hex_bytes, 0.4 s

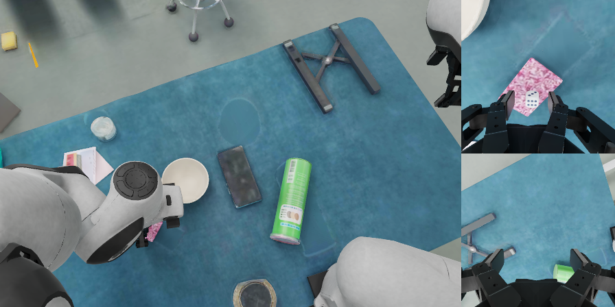R 388 576 368, 0 100 0, -5 0 -100, 85. L -217 862 151, -21 98 -4, 18 -1 -98, 44. Camera 891, 0 93 36, 100 0 0

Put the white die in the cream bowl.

80080080080080080000A8058117D4807803809FEC
